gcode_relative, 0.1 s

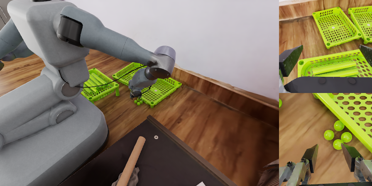R 362 -166 78, 33 33 -88, 70 -72 0, 46. L 304 325 381, 79 -23 -57, -28 -96 -1, 101. Camera -249 -723 866, 58 49 -66, 64 -77 0

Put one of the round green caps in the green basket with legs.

T1 G91 G1 X4.0 Y5.7 Z-11.0 A0.0 B0.0 C0.0 S46.4
